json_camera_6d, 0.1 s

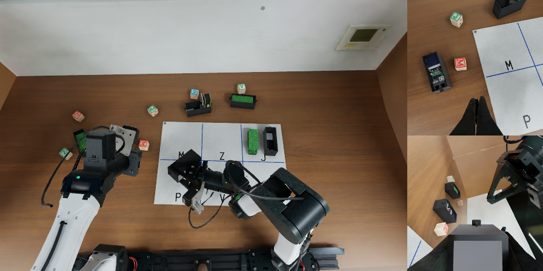R -82 110 782, -97 -22 12, 5 -64 -77, 40. L -208 53 770, 15 -21 97, 97 20 -11, 0. Camera 899, 0 -45 -89
{"right": {"position": [-0.082, 0.110, 0.782], "rotation": [-0.248, 0.738, -0.627, 0.049, -0.637, -0.769], "gripper": 0.040}, "left": {"position": [-0.208, 0.053, 0.770], "rotation": [0.173, -0.957, -0.231, 0.973, 0.202, -0.110], "gripper": 0.000}}

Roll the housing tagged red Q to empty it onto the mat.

{"right": {"position": [-0.075, 0.151, 0.833], "rotation": [-0.215, 0.808, -0.548, -0.159, -0.583, -0.797], "gripper": 0.026}, "left": {"position": [-0.210, 0.045, 0.766], "rotation": [0.174, -0.956, -0.237, 0.975, 0.200, -0.091], "gripper": 0.000}}
